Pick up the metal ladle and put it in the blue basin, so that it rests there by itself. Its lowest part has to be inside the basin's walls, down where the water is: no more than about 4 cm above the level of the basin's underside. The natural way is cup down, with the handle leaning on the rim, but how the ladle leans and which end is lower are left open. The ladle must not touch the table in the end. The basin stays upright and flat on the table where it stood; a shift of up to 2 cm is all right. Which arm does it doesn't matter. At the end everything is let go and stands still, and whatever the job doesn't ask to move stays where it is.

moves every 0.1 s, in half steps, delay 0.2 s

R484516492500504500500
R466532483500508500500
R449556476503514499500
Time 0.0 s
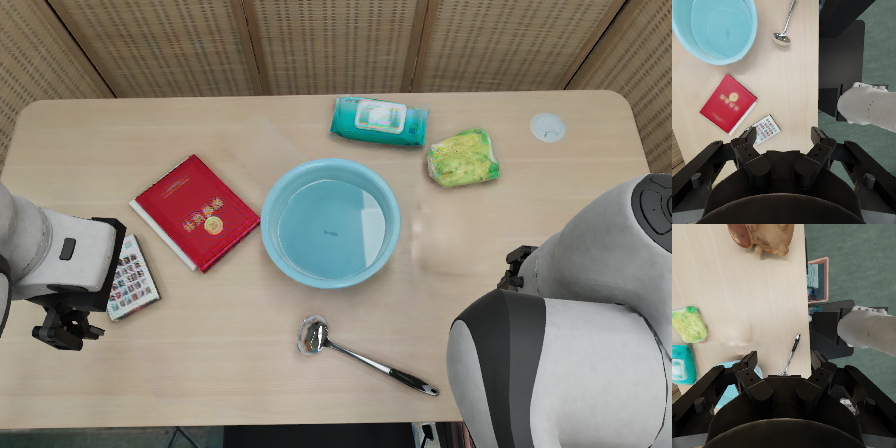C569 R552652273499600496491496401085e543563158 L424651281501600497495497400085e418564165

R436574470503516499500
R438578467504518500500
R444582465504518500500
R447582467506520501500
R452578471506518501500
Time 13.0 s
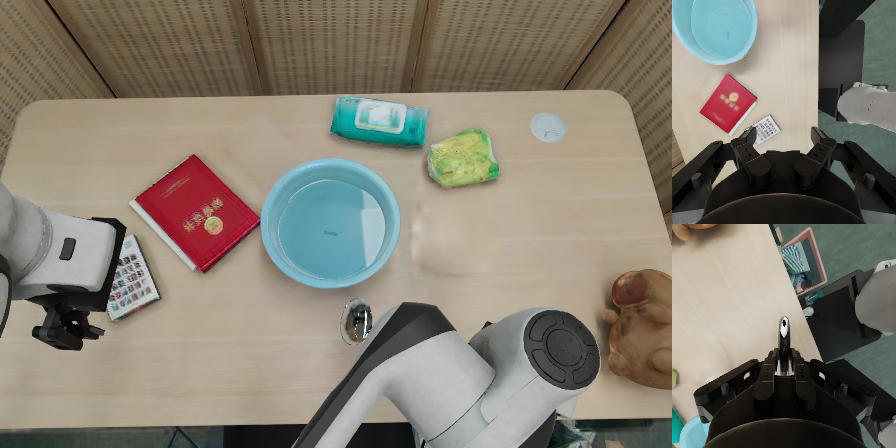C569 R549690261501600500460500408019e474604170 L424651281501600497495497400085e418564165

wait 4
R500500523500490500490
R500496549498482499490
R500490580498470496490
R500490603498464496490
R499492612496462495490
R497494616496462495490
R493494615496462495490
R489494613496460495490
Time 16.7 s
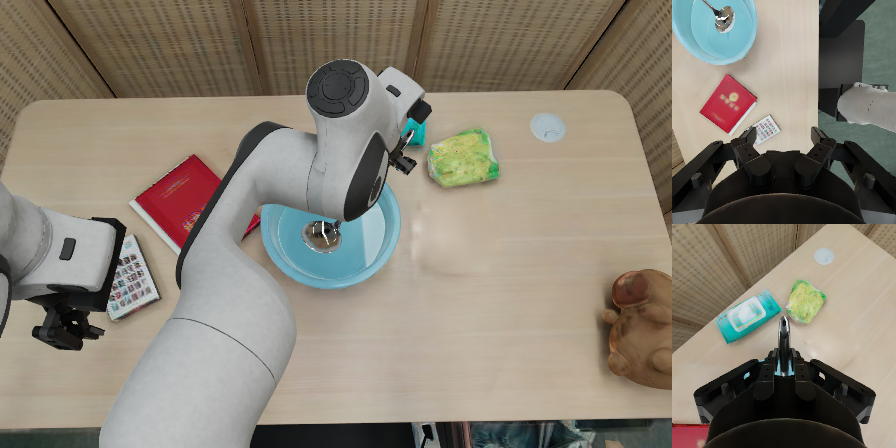C569 R521682352527592529575499434019e478601221 L424651281501600497495497400085e418564165

R454562514515476491490
R467560503516486489490
R480552495515492491490
R486544489512494491490
R490536489511496493490
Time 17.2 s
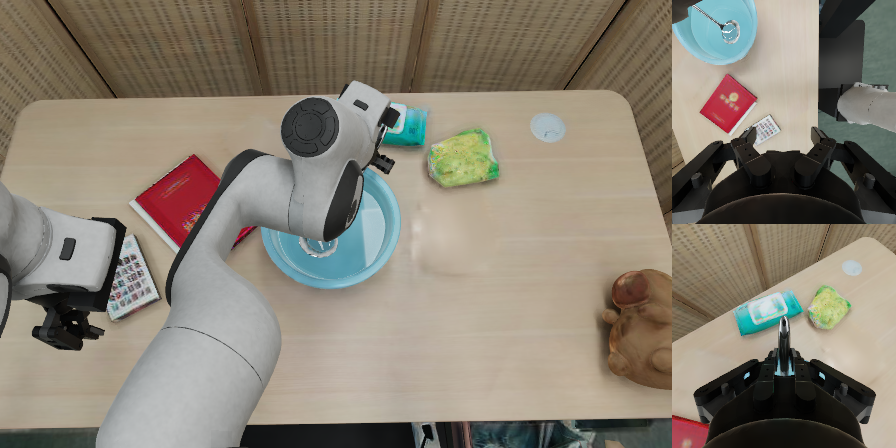C569 R512690356526588541584500446019e476605220 L424651281501600497495497400085e418564165

R492528490508496495490
R493524493507496497490
R491522495
R491522495
R491522495
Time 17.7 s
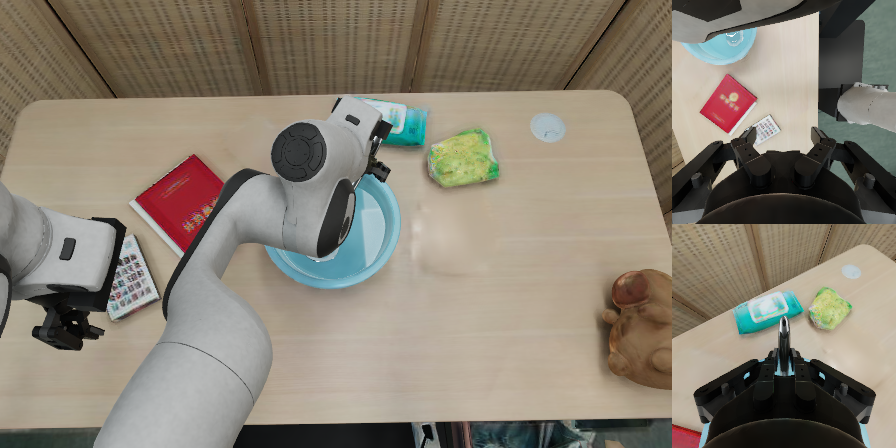C569 R512692355529585544585499447019e473608218 L424651281501600497495497400085e418564165

R491522495503498499524
R493520493503498499524
R496514495501498498524
R499506497501498498516
R500502500500498500505
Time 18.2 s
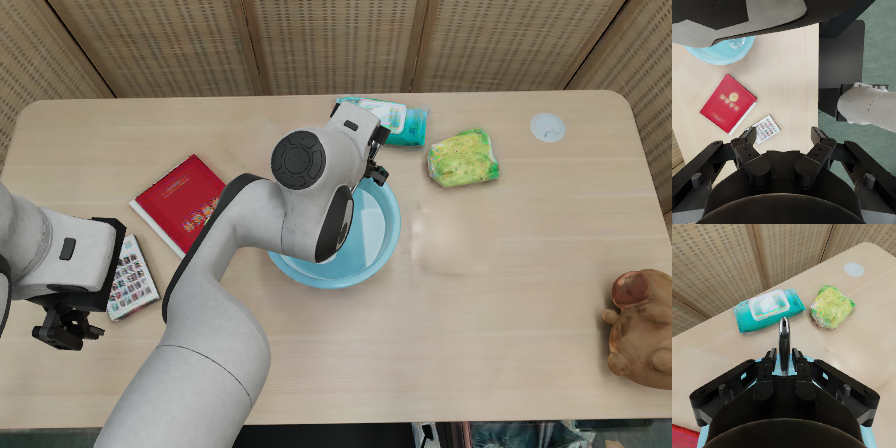C569 R511694355528584546585500447032e473609218 L424651281501600497495497400085e418564165

hold
hold
hold
hold
hold
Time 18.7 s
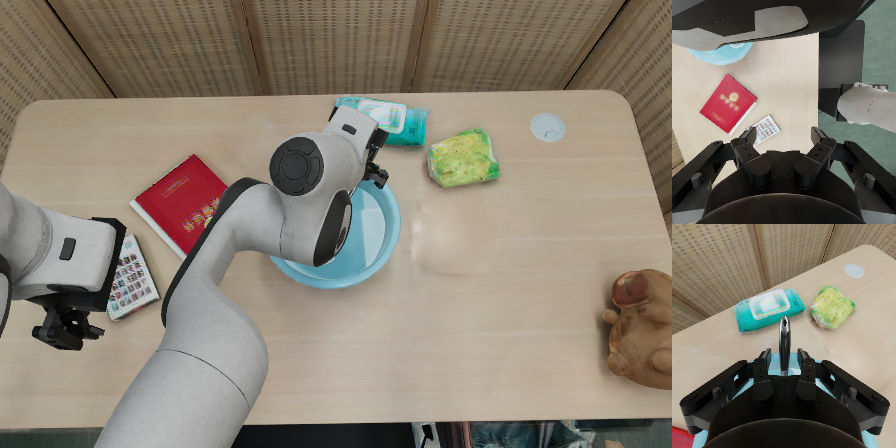C569 R511695354529584547586499448042e472610217 L424651281501600497495497400085e418564165

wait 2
R494478491499500502521
R488456481499500502521
R483416473499500502540
R478386463497500501531
R480368460494500501521
R484362462493502503510
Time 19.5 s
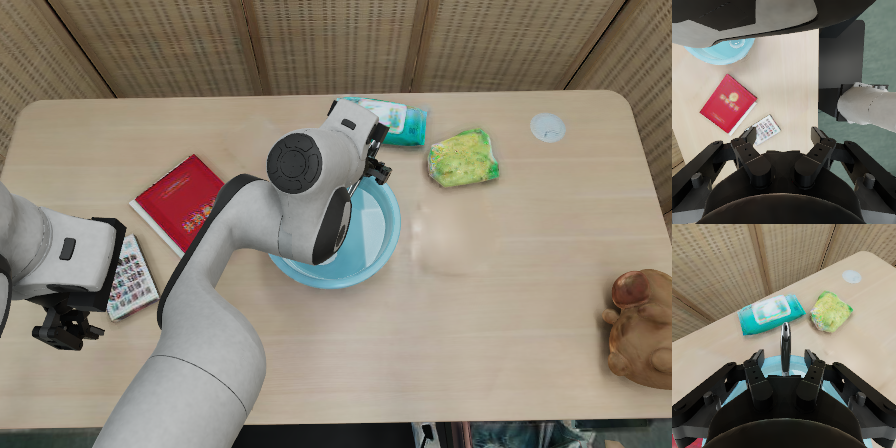C569 R510689355529582549586500449069e472609215 L424651281501600497495497400085e418564165

R492406467493504503500
R497450475493506503500
R502488478493508503500
R503506480493508500500
R502506482494508499500
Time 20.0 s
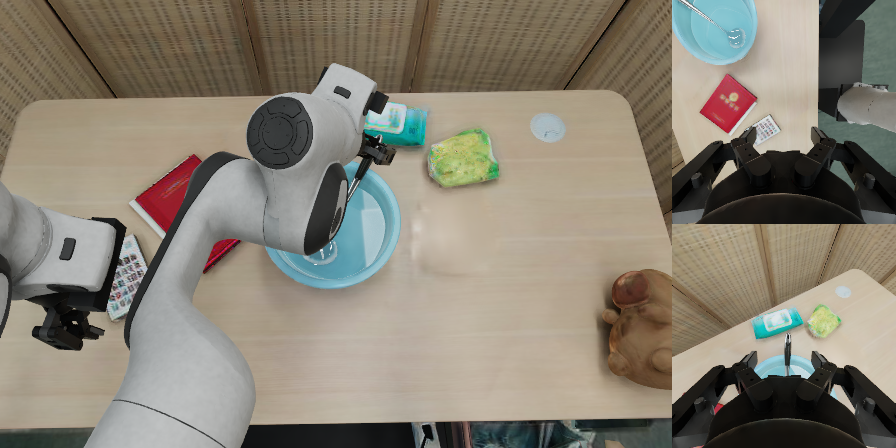C569 R507668352527583549587501451085e473602207 L424651281501600497495497400085e418564165

R499504486494506499500
R497502489
R495500492
R496498495
R497496498
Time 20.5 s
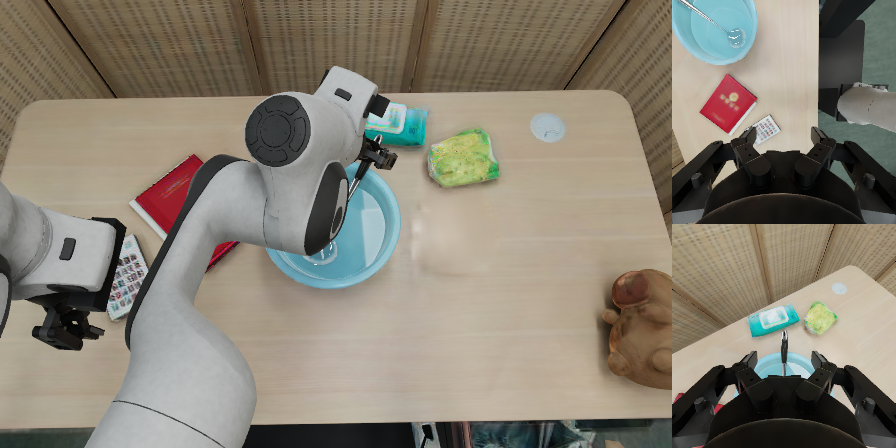C569 R508669350529584546586499449085e473601206 L424651281501600497495497400085e418564165

R498496499
hold
hold
hold
hold
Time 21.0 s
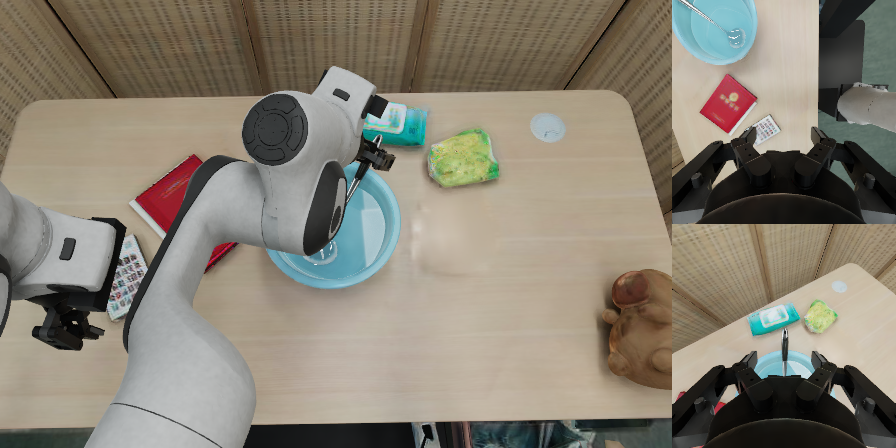C569 R507669350528584546585500448085e474600206 L424651281501600497495497400085e418564165

hold
hold
hold
hold
hold
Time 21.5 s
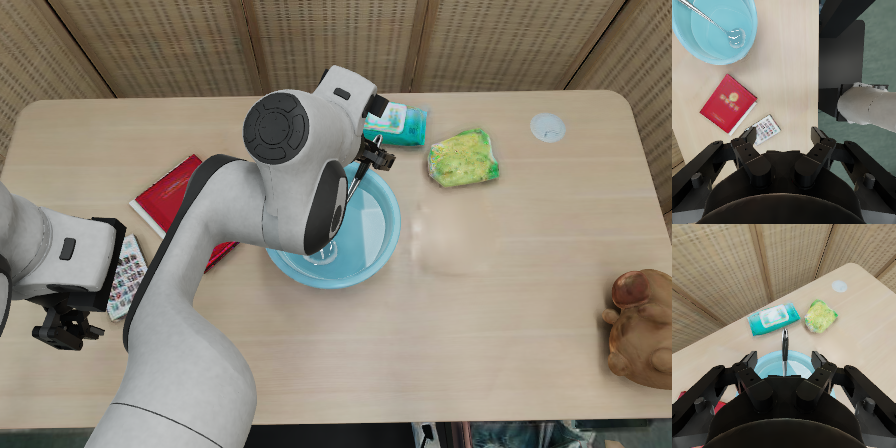C569 R508669350528584546585500448085e474600206 L424651281501600497495497400085e418564165

hold
hold
hold
hold
hold
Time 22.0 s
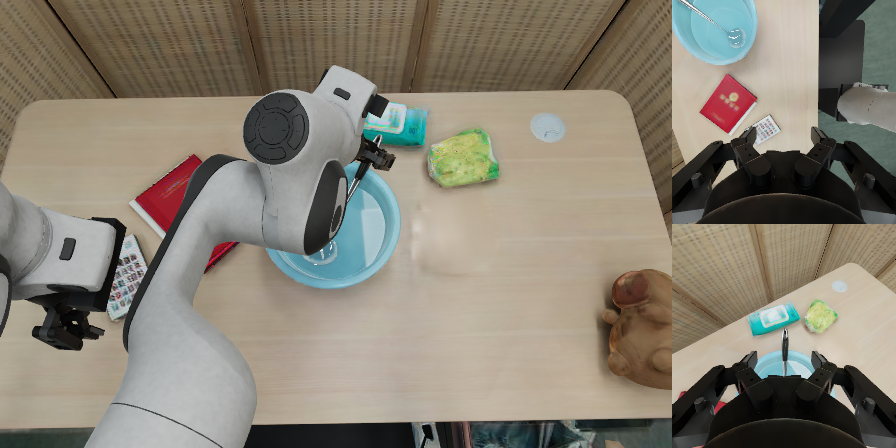C569 R508669350528584546585500448085e474600206 L424651281501600497495497400085e418564165

hold
hold
hold
hold
hold
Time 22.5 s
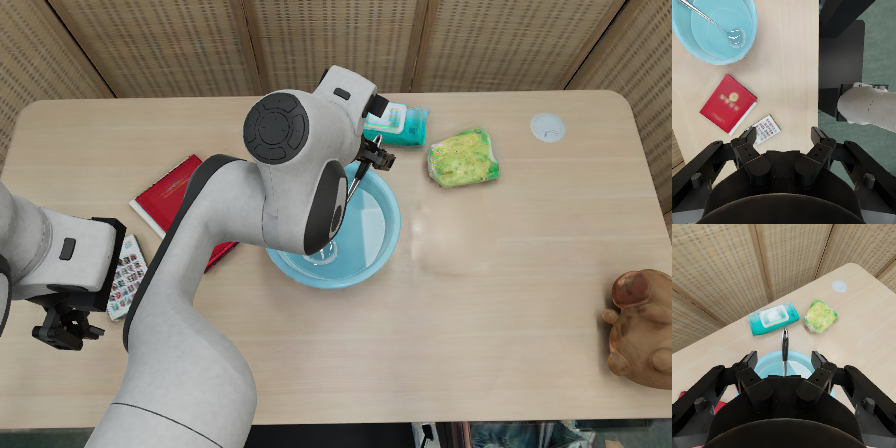C569 R508669350528584546585500448085e474600206 L424651281501600497495497400085e418564165

done
